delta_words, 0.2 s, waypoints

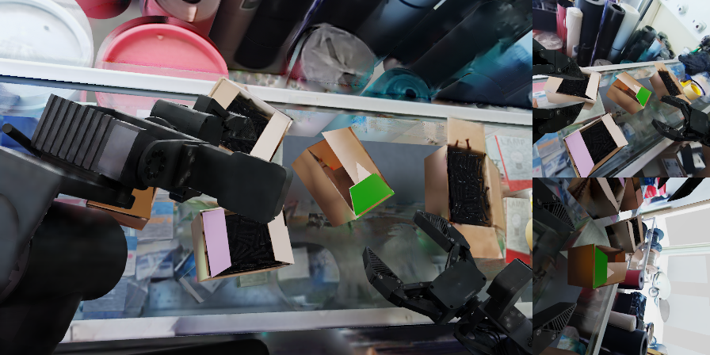R 412 689 176, -50 42 76, 83 -1 56, 103. L 152 571 222, 61 73 31, -16 50 -85, 36. Camera 753, 30 90 31, 95 -31 0

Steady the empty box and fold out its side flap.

R right 1 tipaway 0 L right 61 down 4 away 10 tipaway 3 cw 11 tipleft 4 close 1
